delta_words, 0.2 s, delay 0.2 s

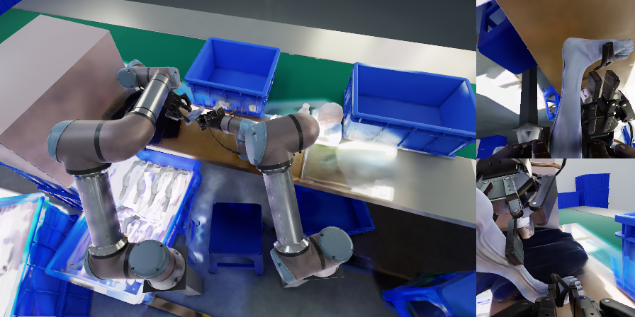R -202 919 818, -80 33 50, 55 8 83, 18. L -225 853 763, 73 56 -40, 54 -10 84, 36. Camera 1066, -1 85 53, 100 1 0

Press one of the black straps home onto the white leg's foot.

R right 4 up 9 away 4 tipaway 1 ccw 8 tipright 5 close 17 L right 0 tipaway 0 close 17
